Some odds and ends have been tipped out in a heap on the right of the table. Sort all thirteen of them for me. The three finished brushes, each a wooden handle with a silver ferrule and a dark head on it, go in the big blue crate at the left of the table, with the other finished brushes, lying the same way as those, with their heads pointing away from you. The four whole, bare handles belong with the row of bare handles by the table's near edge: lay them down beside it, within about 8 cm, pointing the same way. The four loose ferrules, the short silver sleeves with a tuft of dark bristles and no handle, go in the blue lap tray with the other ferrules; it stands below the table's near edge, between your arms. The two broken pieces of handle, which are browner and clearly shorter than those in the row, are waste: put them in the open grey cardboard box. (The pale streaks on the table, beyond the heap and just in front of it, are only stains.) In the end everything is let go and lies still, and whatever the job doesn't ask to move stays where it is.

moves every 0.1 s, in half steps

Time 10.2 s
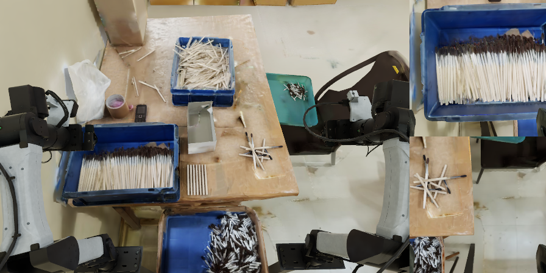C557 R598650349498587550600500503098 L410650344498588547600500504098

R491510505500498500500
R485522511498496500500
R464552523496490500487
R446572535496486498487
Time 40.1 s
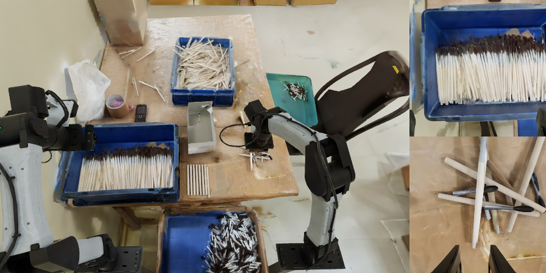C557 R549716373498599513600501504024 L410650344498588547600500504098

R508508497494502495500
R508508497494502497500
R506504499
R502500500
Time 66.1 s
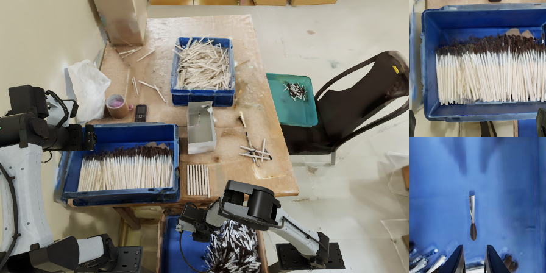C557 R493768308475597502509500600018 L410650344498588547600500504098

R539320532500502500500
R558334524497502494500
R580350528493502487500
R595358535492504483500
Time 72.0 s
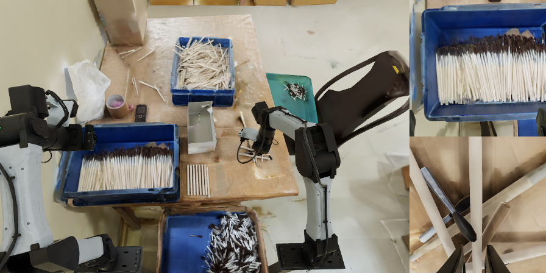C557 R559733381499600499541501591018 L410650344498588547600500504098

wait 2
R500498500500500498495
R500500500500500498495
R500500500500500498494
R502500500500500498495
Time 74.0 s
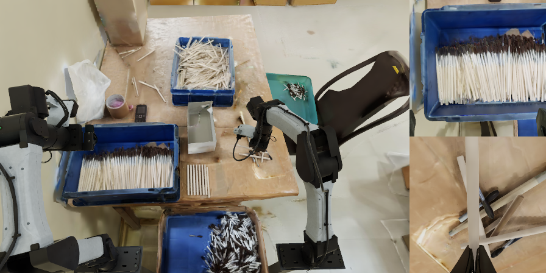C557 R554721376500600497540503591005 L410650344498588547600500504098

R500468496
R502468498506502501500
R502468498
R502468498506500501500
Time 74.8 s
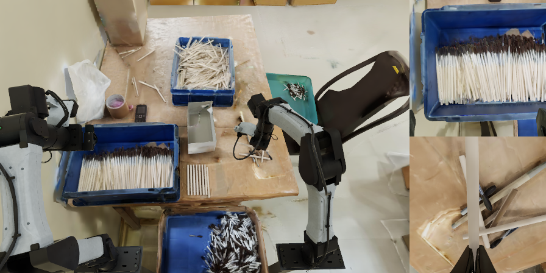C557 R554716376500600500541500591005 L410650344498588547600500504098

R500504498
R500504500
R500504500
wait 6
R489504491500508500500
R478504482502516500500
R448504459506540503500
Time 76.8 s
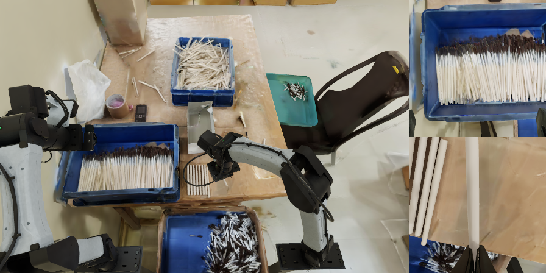C557 R515720346500599510594497533005 L410650344498588547600500504098

R416554498515572511500
R449566511511552507500
R468564521511536507500
R478544524511522507500
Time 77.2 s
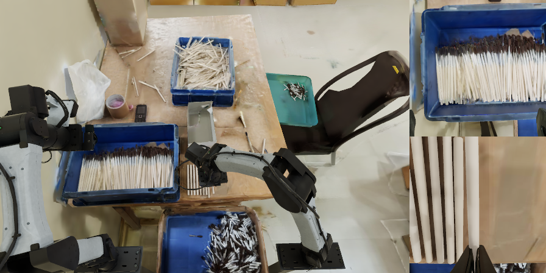C557 R508729344501599513599498510005 L410650344498588547600500504098

R484534521510512505500
R490524519508508503500
R493520515506504501500
R497516512506504499500
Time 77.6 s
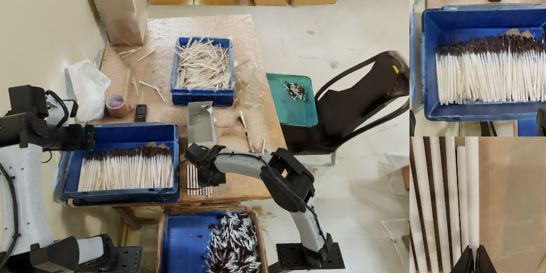C557 R506731345499599515600500507005 L410650344498588547600500504098

R499516510504502498500
R499516510
R499516510
R499514508
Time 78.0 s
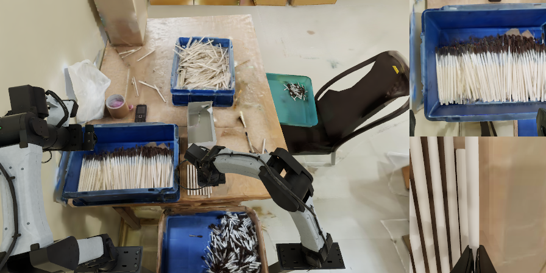C557 R506732346499599515600500506005 L410650344498588547600500504098

R499506508
R497500506
R498498504
R498498502502500500514
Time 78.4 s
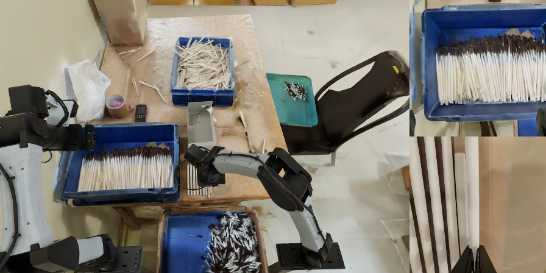C557 R506733347500599516600499506007 L410650344498588547600500504098

R498498500500500500509
hold
hold
hold
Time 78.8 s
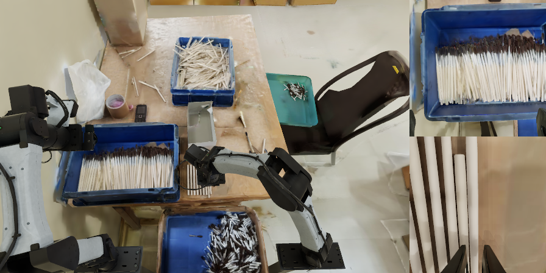C557 R506733347500599517600499506014 L410650344498588547600500504098

hold
R500482500
R500468500
R506426505
R511388509500502502500
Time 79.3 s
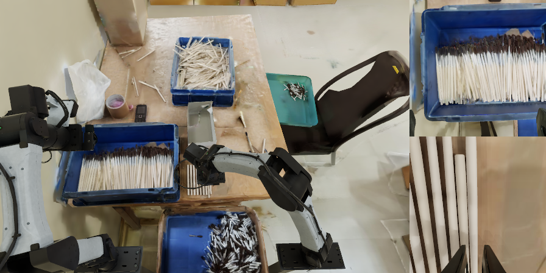C557 R506730347501599515600498506014 L410650344498588547600500504098

R551388537500508504500
R590398565500514504500
R626434586498518504504
R636464589496516502500
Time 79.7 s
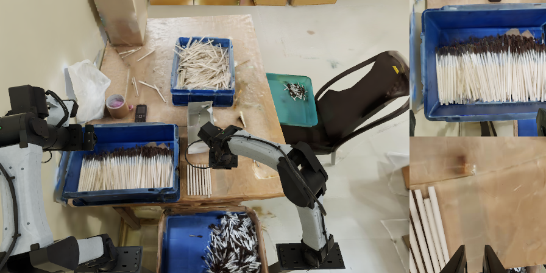C557 R520719360502599516600499494017 L410650344498588547600500504098

R631480583494510503505
R623482576494508503500
R619484576494506503500
R615484583495506506500
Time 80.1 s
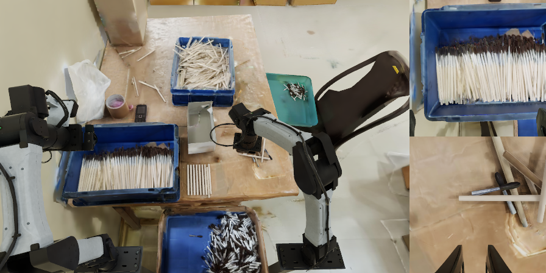C557 R543717375504599514598498482020 L410650344498588547600500504098

R603490580495506506505
R596502571494504503505
R575504551492502503500
R558502540494500503500
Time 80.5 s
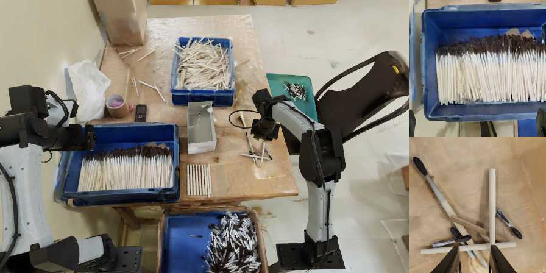C557 R560717388505599513596499474024 L410650344498588547600500504098

R538498524494498503500
R523496514496496504500
R508498505496494504500
R498498498495494506500
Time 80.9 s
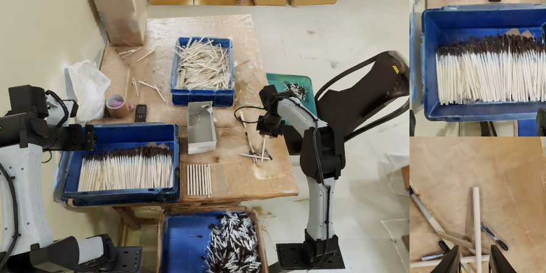C557 R565717391505599511596498473024 L410650344498588547600500504098

R494498495495494506500
R494498497497496506500
R496498498
R496498500
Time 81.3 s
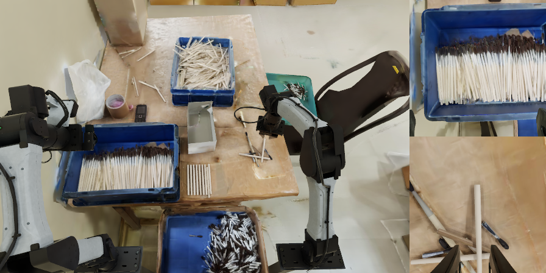C557 R565717391504599511597499474024 L410650344498588547600500504098

hold
hold
hold
hold
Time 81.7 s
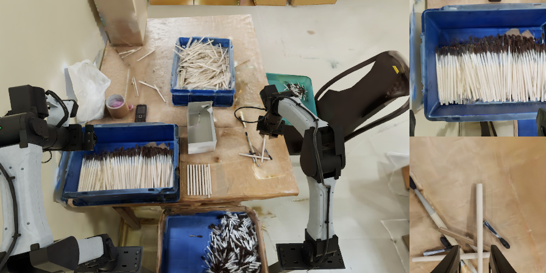C557 R564717391502599510597500475024 L410650344498588547600500504098

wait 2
R504512502
R506526503
R508552505
R510578503
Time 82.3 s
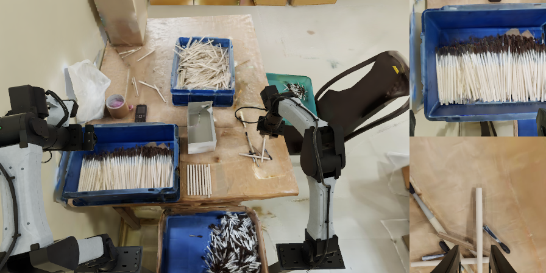C557 R565720392502599511597500475024 L410650344498588547600500504098

R508582499
R504570500
R499548506
R497534508
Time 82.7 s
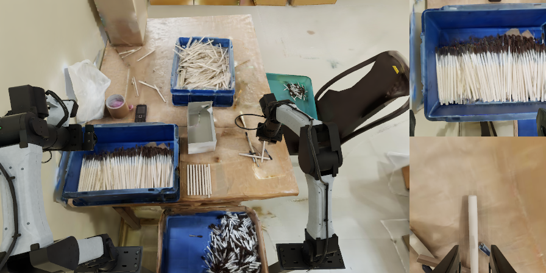C557 R566729391503600509597500475024 L410650344498588547600500504098

R498532504
R498534498
R500536496
R501534494
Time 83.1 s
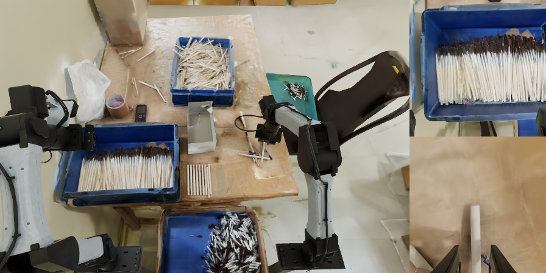C557 R566732392502599511597500475024 L410650344498588547600500504098

R501528494
R501520494
R501516494
R501516494
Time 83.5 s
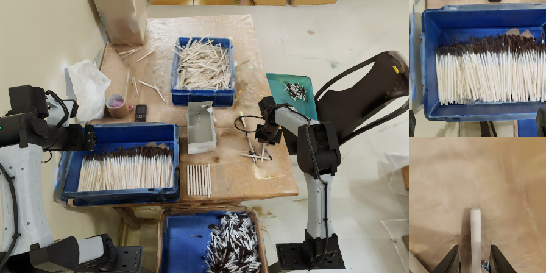C557 R566733393502599511597501475024 L410650344498588547600500504098

R501516492
R501514492
R501512492
R500508496
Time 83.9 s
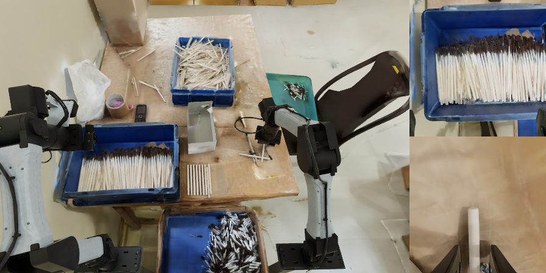C557 R566735392502599510597500475024 L410650344498588547600500504098

R500504498
hold
hold
hold
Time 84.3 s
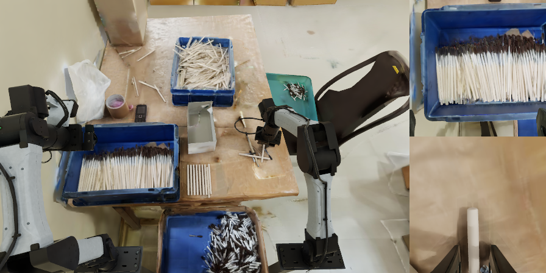C557 R566736392502599510597500475024 L410650344498588547600500504098

hold
R498498500500500498495
R498498500500500498495
R500498500500500498494
R502498500500500498494
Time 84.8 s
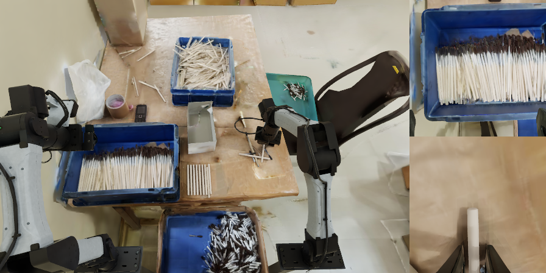C557 R566736392502599510597500475017 L410650344498588547600500504098

R502498500500500498494
R502498500500500498494
R502500500500500500495
R502498500500500500495
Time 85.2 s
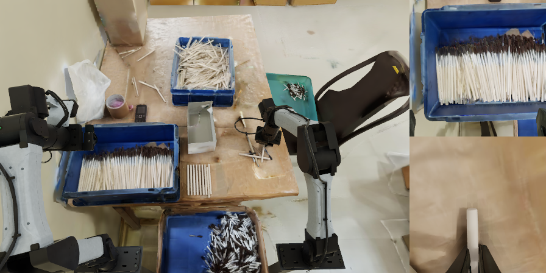C557 R566736392503599510597500475008 L410650344498588547600500504098

R500500500500500500495
R500500500500500500495
R500490500500500500495
R500480500
R498452500
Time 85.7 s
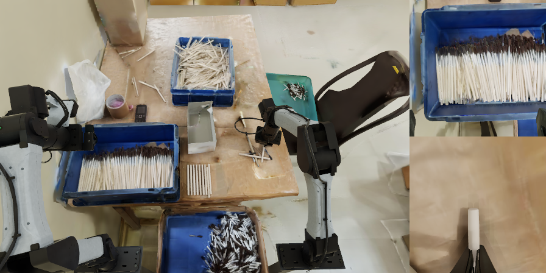C557 R566735391503600510597500475005 L410650344498588547600500504098

R498424500500500500507
R484392498
R473370493
R461384484506500501500
